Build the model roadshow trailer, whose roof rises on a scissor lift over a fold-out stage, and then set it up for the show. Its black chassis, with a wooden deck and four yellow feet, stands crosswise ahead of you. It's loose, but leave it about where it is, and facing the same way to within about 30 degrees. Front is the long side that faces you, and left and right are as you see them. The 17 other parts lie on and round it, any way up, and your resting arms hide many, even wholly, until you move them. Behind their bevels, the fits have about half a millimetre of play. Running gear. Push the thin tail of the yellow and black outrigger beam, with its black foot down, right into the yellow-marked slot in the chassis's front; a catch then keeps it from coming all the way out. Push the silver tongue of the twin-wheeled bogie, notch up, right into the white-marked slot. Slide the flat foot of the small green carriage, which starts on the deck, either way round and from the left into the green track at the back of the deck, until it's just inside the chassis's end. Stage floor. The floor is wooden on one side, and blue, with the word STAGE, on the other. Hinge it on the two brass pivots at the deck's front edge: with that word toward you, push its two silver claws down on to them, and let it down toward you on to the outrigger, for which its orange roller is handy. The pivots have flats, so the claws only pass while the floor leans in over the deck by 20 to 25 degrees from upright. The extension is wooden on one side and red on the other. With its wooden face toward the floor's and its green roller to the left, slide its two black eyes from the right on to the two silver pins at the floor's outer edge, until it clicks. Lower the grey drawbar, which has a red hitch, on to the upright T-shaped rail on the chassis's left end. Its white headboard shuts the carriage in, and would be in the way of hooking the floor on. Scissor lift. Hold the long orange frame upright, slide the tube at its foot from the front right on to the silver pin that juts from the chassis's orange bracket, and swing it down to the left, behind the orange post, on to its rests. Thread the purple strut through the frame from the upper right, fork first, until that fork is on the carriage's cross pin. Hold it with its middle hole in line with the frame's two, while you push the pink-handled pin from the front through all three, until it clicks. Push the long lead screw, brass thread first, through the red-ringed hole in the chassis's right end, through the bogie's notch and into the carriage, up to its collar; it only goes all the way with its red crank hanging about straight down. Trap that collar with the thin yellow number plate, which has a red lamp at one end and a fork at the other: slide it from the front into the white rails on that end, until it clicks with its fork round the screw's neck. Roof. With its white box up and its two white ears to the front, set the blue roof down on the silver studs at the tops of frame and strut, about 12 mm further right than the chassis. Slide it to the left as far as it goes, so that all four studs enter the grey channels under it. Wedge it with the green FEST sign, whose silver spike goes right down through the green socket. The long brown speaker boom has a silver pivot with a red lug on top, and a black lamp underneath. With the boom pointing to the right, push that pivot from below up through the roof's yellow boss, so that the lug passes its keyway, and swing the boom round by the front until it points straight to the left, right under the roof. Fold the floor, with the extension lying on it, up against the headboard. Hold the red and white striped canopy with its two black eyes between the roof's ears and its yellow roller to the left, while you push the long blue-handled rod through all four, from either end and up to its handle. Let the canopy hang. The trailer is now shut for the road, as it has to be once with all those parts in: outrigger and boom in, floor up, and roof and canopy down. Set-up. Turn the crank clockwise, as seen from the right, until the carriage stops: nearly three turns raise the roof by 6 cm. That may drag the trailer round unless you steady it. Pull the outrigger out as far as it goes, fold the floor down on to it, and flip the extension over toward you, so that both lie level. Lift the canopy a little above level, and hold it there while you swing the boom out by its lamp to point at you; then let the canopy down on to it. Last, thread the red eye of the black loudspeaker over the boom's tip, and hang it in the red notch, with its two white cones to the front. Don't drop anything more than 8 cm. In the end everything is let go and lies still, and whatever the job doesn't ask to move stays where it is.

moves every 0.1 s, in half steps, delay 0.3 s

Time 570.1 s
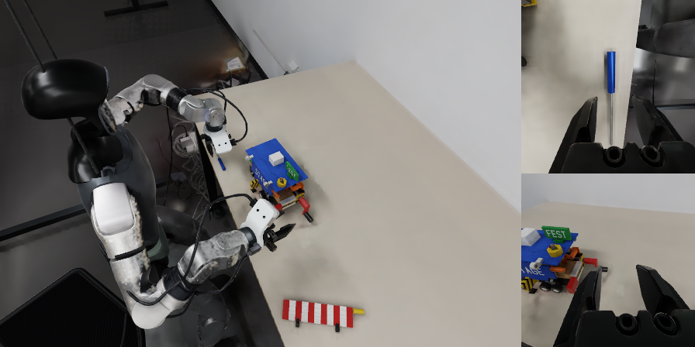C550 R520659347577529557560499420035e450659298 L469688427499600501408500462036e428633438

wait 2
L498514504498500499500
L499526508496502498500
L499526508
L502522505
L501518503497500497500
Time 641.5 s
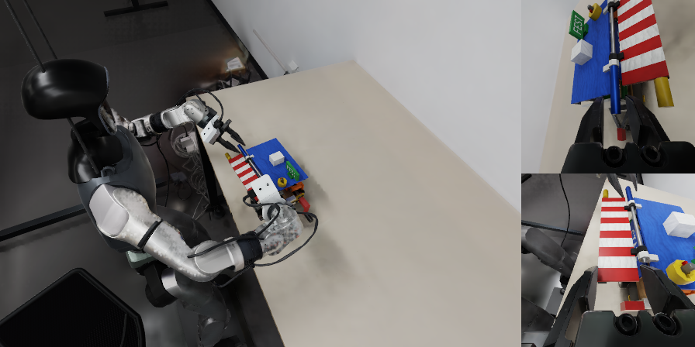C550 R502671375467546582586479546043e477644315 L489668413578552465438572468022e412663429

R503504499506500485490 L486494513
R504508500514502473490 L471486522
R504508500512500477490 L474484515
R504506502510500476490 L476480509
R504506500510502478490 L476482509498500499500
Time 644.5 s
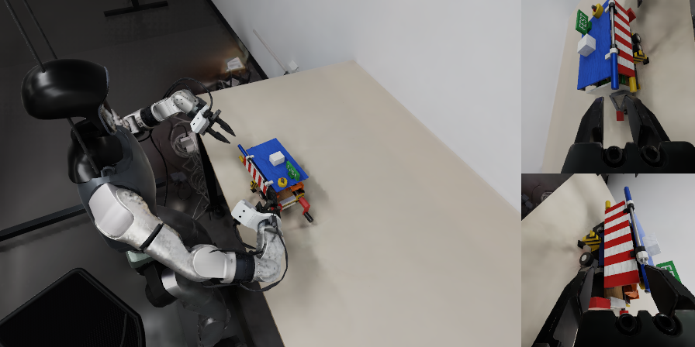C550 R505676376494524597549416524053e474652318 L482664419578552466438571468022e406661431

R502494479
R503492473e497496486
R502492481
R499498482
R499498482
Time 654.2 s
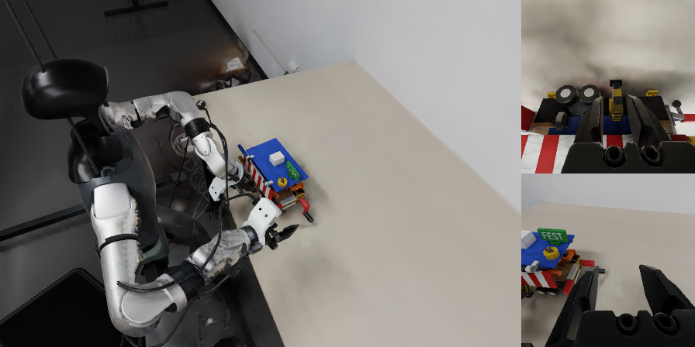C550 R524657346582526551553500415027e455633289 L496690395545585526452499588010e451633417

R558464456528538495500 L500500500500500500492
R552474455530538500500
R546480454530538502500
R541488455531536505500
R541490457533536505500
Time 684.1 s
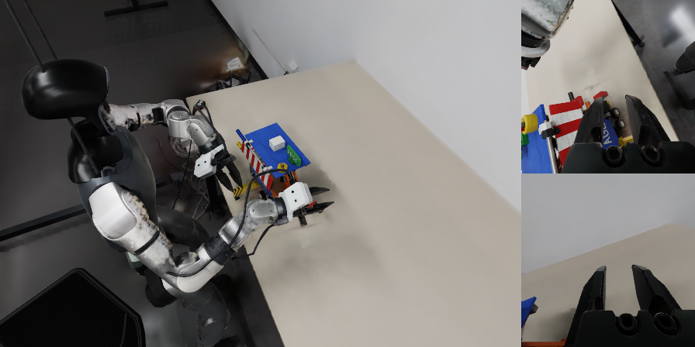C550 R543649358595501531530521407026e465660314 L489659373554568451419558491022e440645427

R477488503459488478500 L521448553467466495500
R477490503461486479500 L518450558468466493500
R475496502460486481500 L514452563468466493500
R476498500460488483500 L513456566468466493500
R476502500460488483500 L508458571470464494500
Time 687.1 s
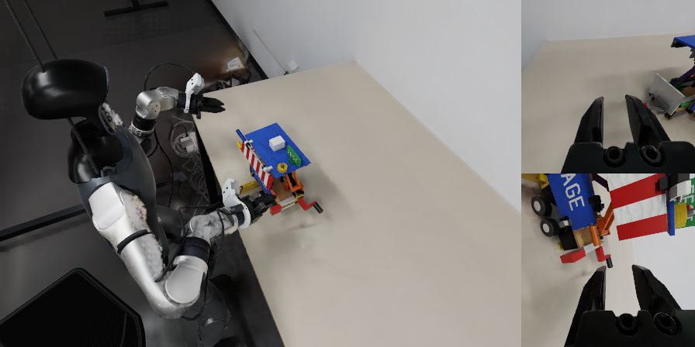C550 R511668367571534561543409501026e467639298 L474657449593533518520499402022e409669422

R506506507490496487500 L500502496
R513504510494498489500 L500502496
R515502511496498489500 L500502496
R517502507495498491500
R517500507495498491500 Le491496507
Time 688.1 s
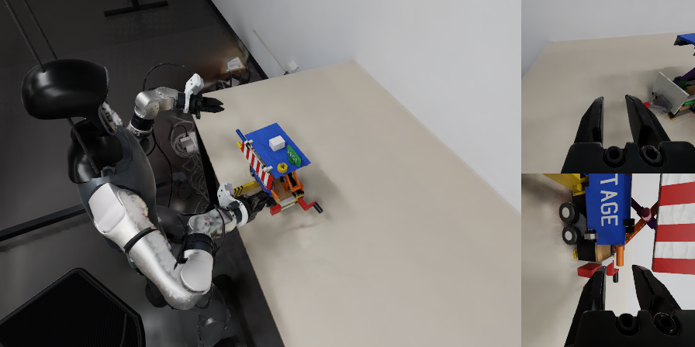C550 R508675373567536566533407517026e470642303 L474657448593533519520501402022e408669422

R512488497501502494500
R512488498502502494500
R512488497502502494500
R512488497502502494500
R507494499
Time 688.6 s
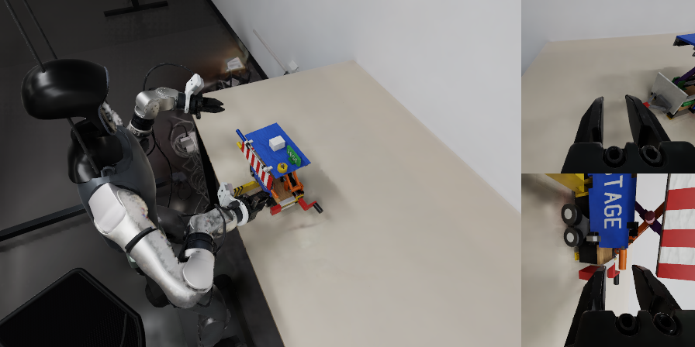C550 R508675374567535566532407518026e471643304 L474657448593533519520500402022e407669422

R505496498
hold
hold
hold
hold
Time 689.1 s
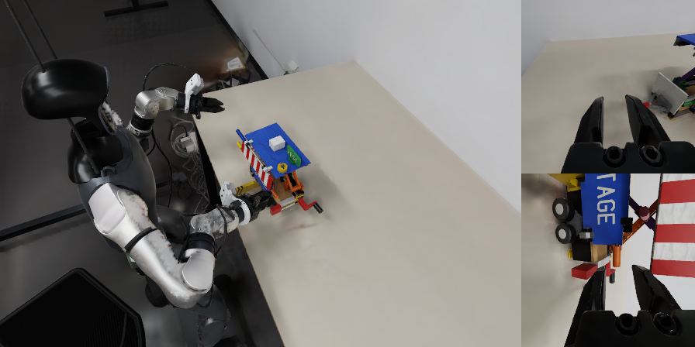C550 R510674374568534565530406517026e471643304 L474657449593533519520500402022e407669422

R508506508
R515510515
R517510521
R514510517
R509508510
R509506510
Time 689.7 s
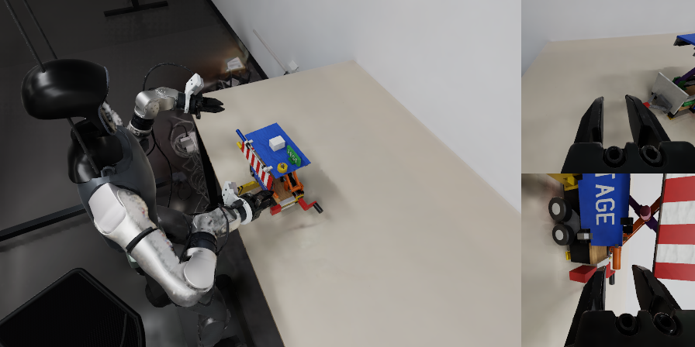C550 R512675376568533565530406516026e471644305 L474657449593533519520500402022e407669422

R508504512
R509506515
R512506514
R508506512
R504504506
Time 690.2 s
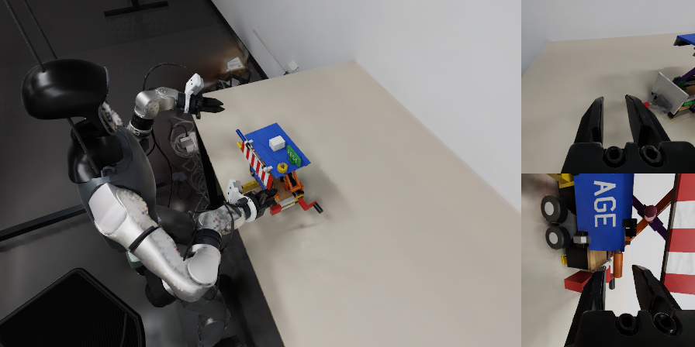C550 R514677378568533565529406517026e472645308 L474657449593533519520500402022e407669422

R500502504
R498500504
R498500504
R498500504
hold
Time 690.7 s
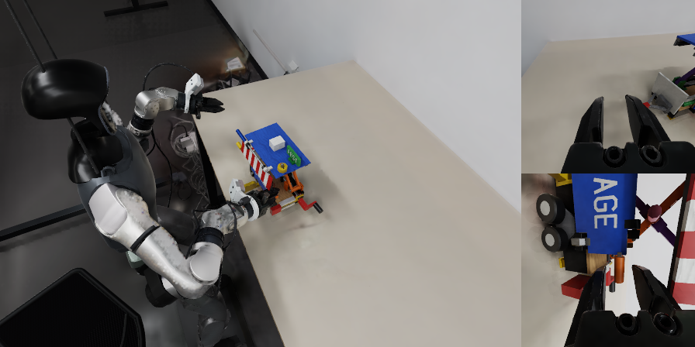C550 R515677378568533565529406517026e473646309 L474657449593533519520500402022e407669422

hold
R499500502501500498474
R499500502501502498474
R502498501501502498486
R500502500498500499491
R498502499500498500491
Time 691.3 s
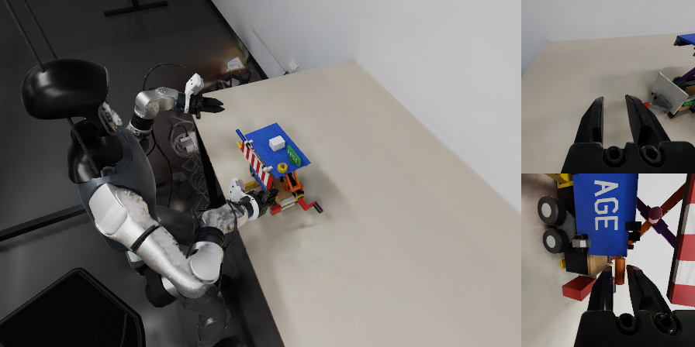C550 R515677379568533565529406516009e473646309 L474657449593533519520500402022e407669422

R500502500498500499491
R485502494
R471506485
R463512480
R461520479
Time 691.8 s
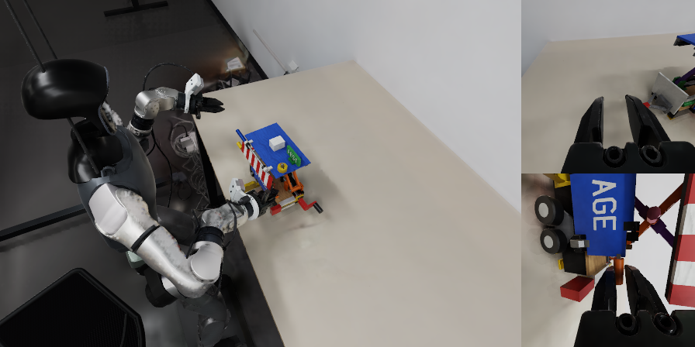C550 R514677378569533565529406517009e472646308 L474657449593533519520500402022e407669422

R464528482
R470532485
R479526489
R483526493
R489524495
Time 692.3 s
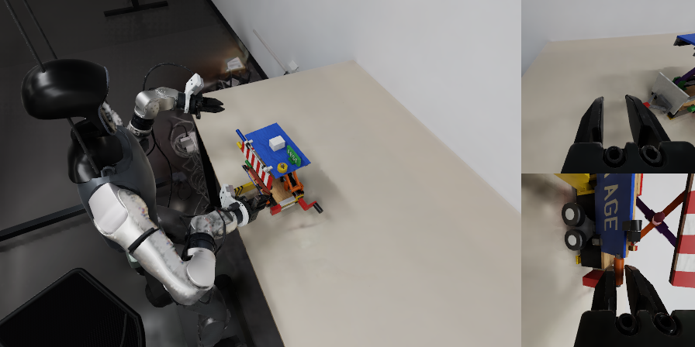C550 R508680375569532565528405517009e470647306 L474657449593533519520500402022e407669422

R491522496
R494518498
R496516498
R496514498
R497514501
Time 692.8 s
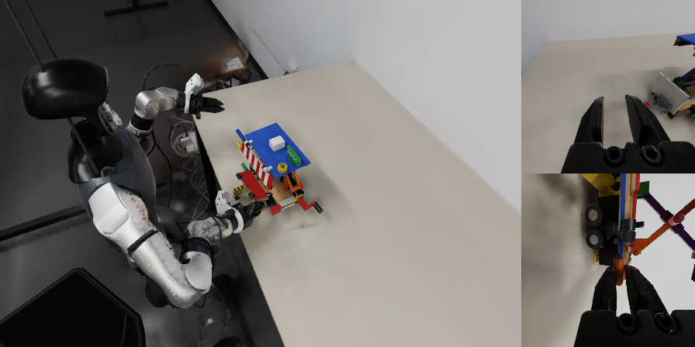C550 R505685374568534564530406518009e469649306 L474657449593533519520500402022e407669422

R498510499
R498506499
hold
hold
hold
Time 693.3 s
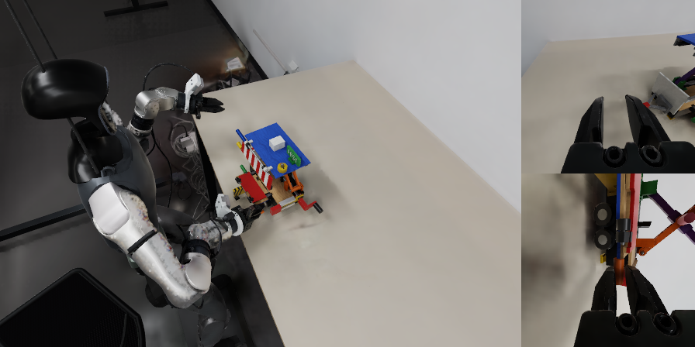C550 R505688374569533565529406517009e468651306 L474657449593533519520500402022e407669422

hold
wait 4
R498502499501500503514
R498502499501500503514
R500502500499500502511
hold
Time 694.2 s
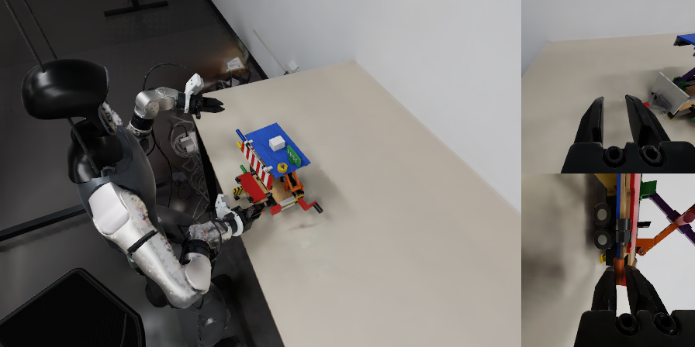C550 R505688374569533565529406517011e468651306 L474657449593533519520500402022e407669422

hold
hold
R502496501
R492492492
R483490484
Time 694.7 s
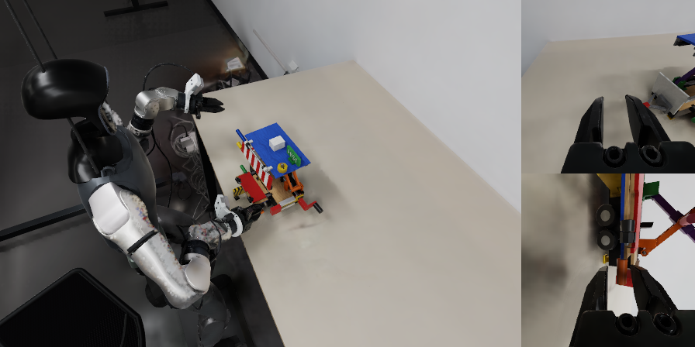C550 R505688374568534565530406517022e468651306 L474657449593533519520500402022e407669422

R477490483
R482492490
R485492494
R486494492
R485494489
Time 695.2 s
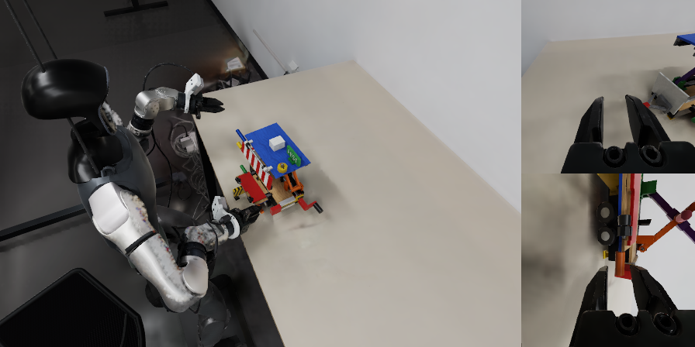C550 R502687371569534564530406517022e467649304 L474657449593533519520500402022e407669422

R485494489
R484494491
R486494492
R491496496
R494498498
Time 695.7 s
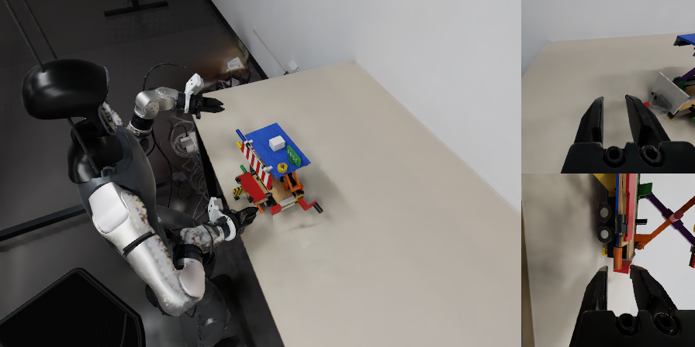C550 R500686369569534564530406517022e466648302 L474657449593533519520500402022e407669422

R496500500
R496500500
R496502500
R496502500
R496500500
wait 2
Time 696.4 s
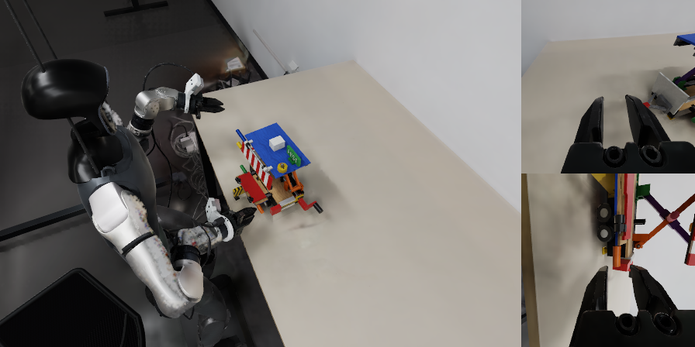C550 R499685368569534565530406517022e465648301 L474657449593533519520500402022e407669422

hold
hold
R511488494507512509500 L508496506516500503500
R524476489516522518500 L516492513532500503500
R533470484521530527500 L522490514542502503500
R538470482522532529500 L525490513545504502500
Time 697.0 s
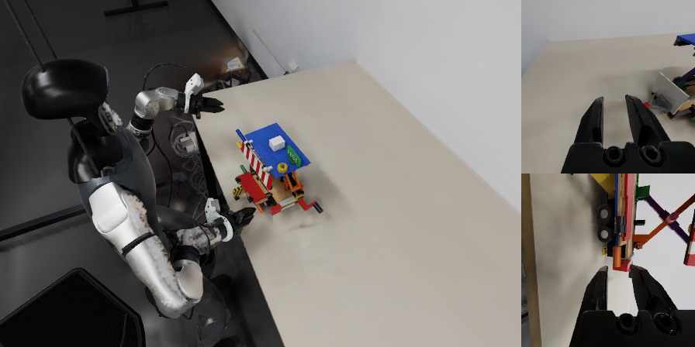C550 R499684368569533564530406516022e465648301 L474657449593533519519502402022e407668423

R536472483524530530500 L524490506547506503500
R533476484526528531500 L523492501547508503500
R532476488529526530500 L526494491545512502500
R531476489531526529500 L525496487545514502500
R529478489533524530500 L525500478543516501500
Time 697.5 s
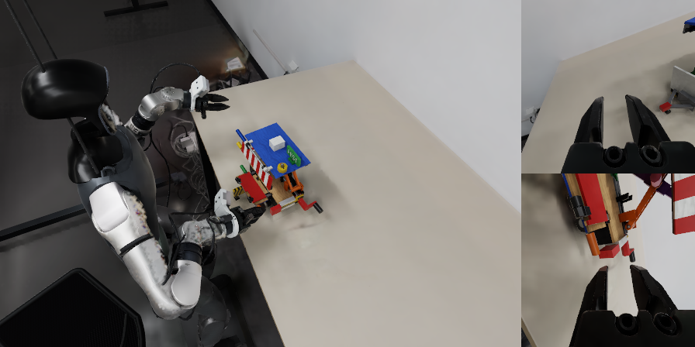C550 R506679364575539554550414492022e464648300 L479656451593528525515534407022e404666425

R531478485534524528500 L523504473542518503500
R529476484535522526500 L521508466540520502500
R529476484536522527500 L520512463540522502500
R527474483537520525500 L516518457538524503500
R527472483540520524500 L514520454538526503500
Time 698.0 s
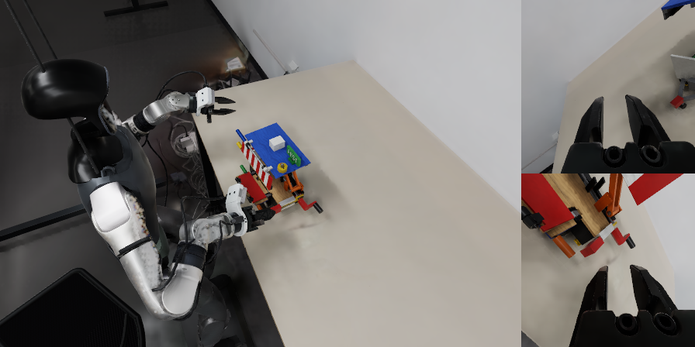C550 R512676361576543550563431464022e461650299 L484657446595523520502561421022e401664426

R526468481541518522500 L510526448535528504500
R524466480543518521500 L507528444535530504500
R523462477544516519500 L502534440533532505500
R521458476547516518500 L497538437531534505500
R521454472546516515500 L491544435525536507500
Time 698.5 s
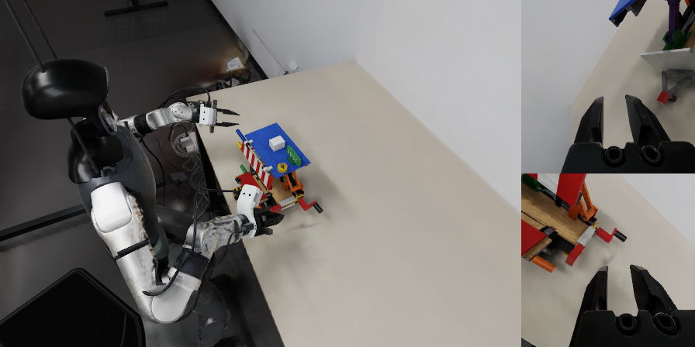C550 R517671356575543550566458437022e457652297 L487664434597524504482580443022e398663428

R517450470546514514500 L486546433524536506500
R511462481532508507500 L489528456516524503500
R510460482529506504500 L486526461514522504500e492488508
R507462483529506504500 L484524467511520505500e494488508
R507464479529506504500 L483528464509520504500
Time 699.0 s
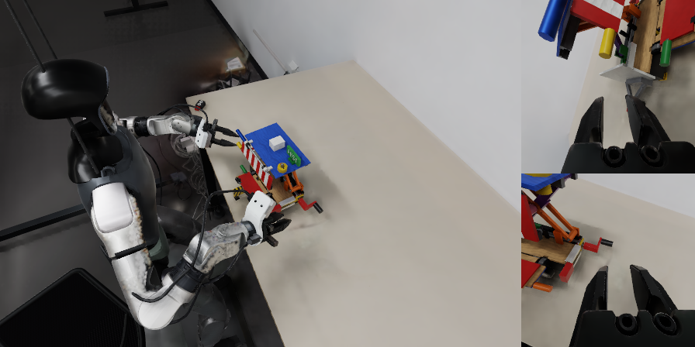C550 R520664351576536553561484423022e453654296 L484673421594530485467587464022e396661429

R505468483524504504500 L487522470507516503500
R504478491516502503500 L496516479506512501500
R502484496510502502500 L503514484504508500500
R500492500 L507510488503506499500
R500494500 L509508489503504499500
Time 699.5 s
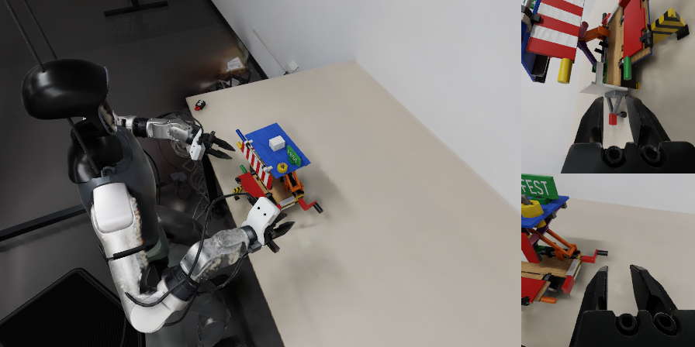C550 R521660348578530555559496419022e451654295 L481678415591535475459587473022e395660429

R500494500 L508506491503504499500
R499494502 L509506489502504501500
R500494500 L508506491
L506504492502502501500
L505500498
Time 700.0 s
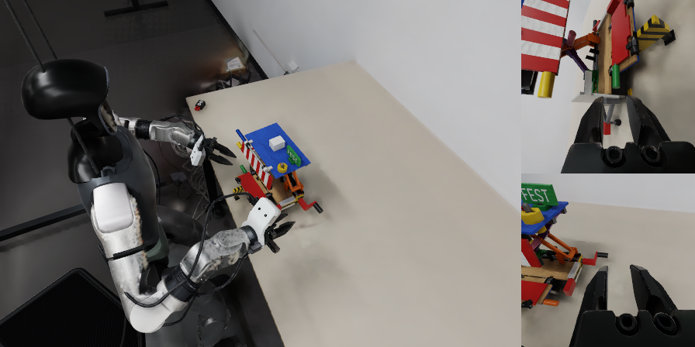C550 R521659348578530555558498419022e451655295 L482681412589536472457587477022e397660429

L504496502
L503494503
L503496503
L503494503
L503496503
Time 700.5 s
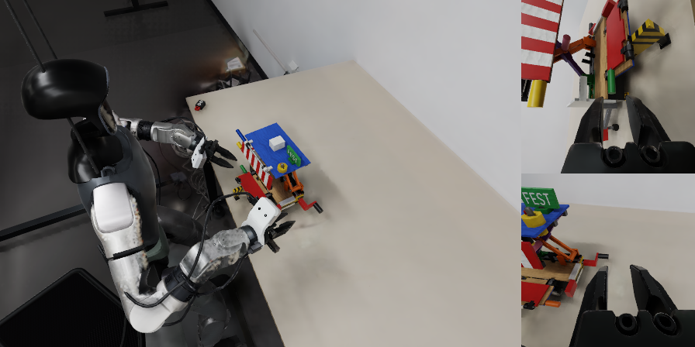C550 R521658347578529556558499419022e451654295 L483682410588537471456587478022e398661429

L503496503
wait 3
L513502495
L524506491499500497500
L526512490
L519516491
L509510493
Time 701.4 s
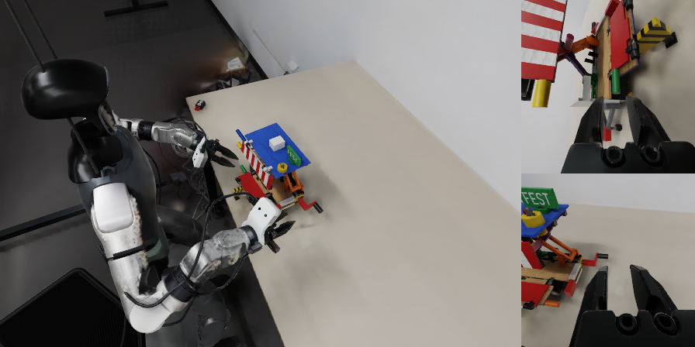C550 R521658347578529556558499419022e451654295 L485681410589535471458588478022e399662429

L509508493
L511506494
L514508493
L514510493
L512508492
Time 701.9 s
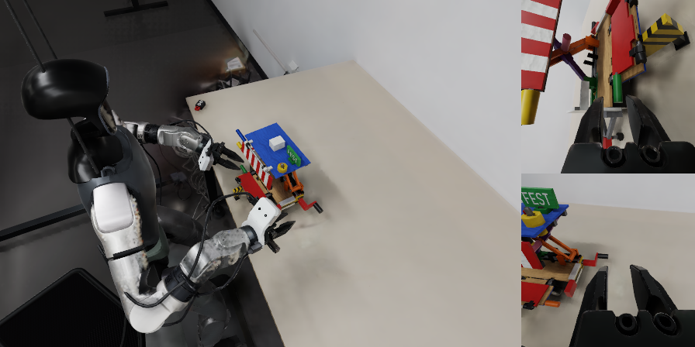C550 R521658347578529556558499419022e451654295 L489683409589535471458588478022e403664428

L507506494
L502504496
hold
hold
hold
